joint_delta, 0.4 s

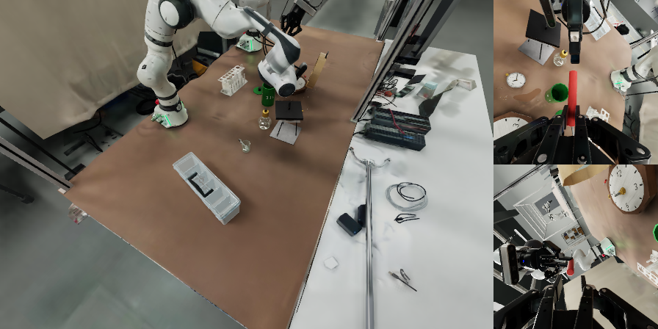R joints 22 27 -13 -102 84 77 -10, 496 -119 356, -43 90 -3, -44 -24 -86, 36. L joints -24 16 -17 -96 -37 117 35, 453 -2 366, -24 -58 -78, -78 -36 50, 15. Camera 852 -1125 857, -29 49 -82, 88 48 -2

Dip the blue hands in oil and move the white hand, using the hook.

R497509508499519497496501 L500499501498499500501485
